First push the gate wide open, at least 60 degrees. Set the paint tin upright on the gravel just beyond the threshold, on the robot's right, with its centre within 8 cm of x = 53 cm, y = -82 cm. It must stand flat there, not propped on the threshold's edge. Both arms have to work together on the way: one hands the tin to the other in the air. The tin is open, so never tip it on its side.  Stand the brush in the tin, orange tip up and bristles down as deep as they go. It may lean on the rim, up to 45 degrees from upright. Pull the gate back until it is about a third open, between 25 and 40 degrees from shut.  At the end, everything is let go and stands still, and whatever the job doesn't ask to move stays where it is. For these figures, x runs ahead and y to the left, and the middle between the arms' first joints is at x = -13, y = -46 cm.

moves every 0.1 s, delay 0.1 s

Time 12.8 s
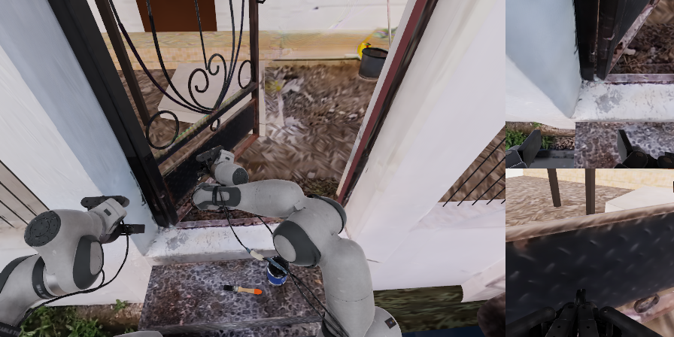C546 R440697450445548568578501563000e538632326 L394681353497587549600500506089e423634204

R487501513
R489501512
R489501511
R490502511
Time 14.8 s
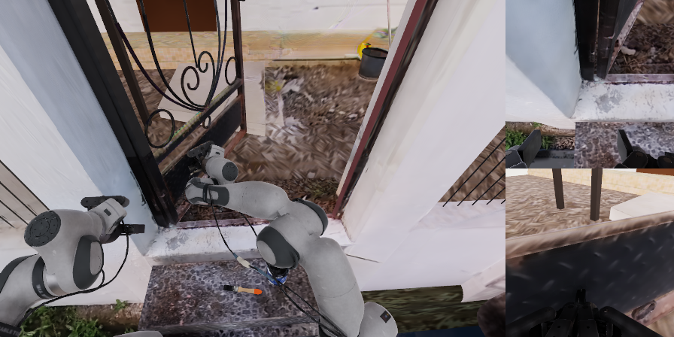C546 R429697458444547568576497565000e528642329 L394681353497587549600500506089e423634204

R489502508499501505500
R492502506498501504500
R494502505498501504500
R496502505498502504500
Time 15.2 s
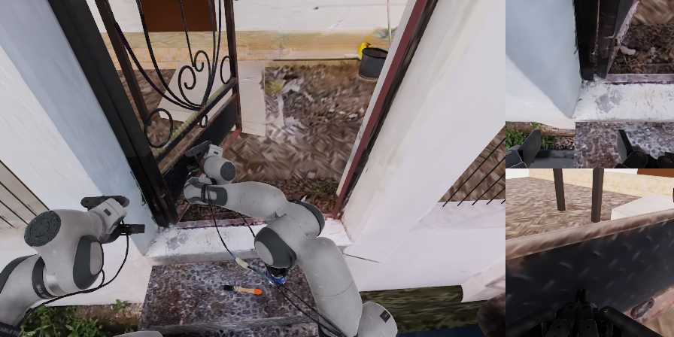C546 R427697459443546568576497565000e527644329 L394681353497587549600500506089e423634204

R497502504499502503500
R497502503
R498501502
R500500500500500500500
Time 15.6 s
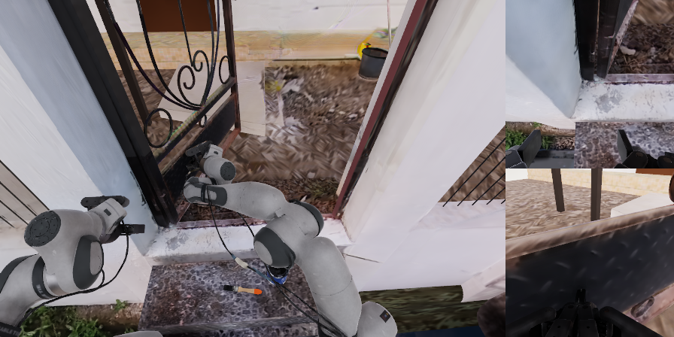C546 R426697460443546568576499564000e527645330 L394681353497587549600500506089e423634204

hold
hold
hold
R511499497499501499514 L512506492498500496494
R522497494498502499500 L524512484495500491494
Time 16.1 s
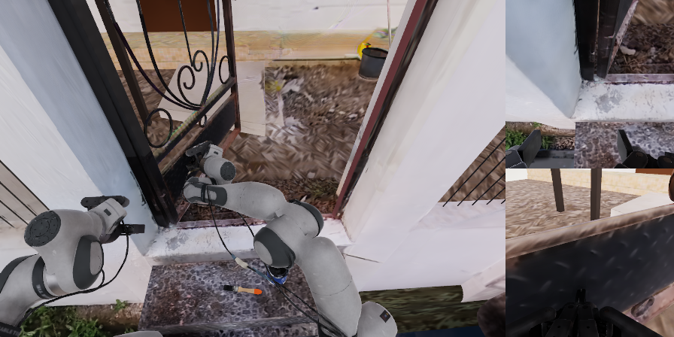C546 R427697460443546568577500564001e527645330 L394681353498587549600500506089e423634203

R522498493498502499500 L524511485495500491495
R531496486496503498500 L532513482495500489491
R540495481495504497500 L538514480494500488491
R550493477494506497500 L544517476493500486493
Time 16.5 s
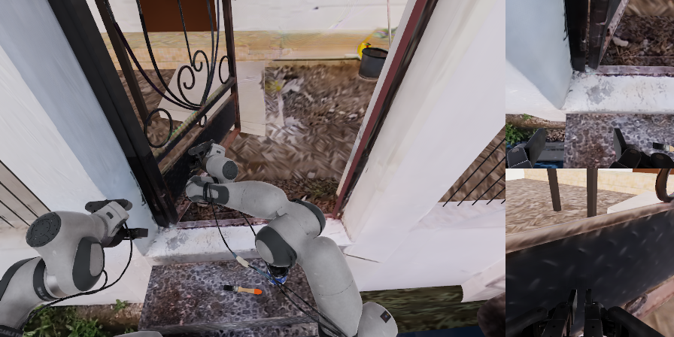C546 R430697461444547569578500563014e528644330 L400685350504590544600492506078e422636202

R545494479495505497500 L536513481495500489500
R550495476495505496500 L537513482495499490493
R554497474494505496500 L540515482494499490493
R561498473493506496500 L546518480492499489493
